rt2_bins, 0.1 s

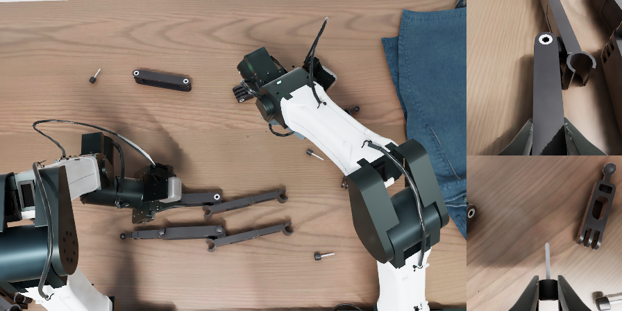R 419 -110 75, 36 -34 -87, -68 -73 1, 13. L 255 142 25, 1 -81 -59, -100 -2 0, 19. Camera 30 19 907, 34 1 -94, -2 -100 -2

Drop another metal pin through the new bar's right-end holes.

0 121 135 129 138 137 129 231 128 128 128 128 128 128 224
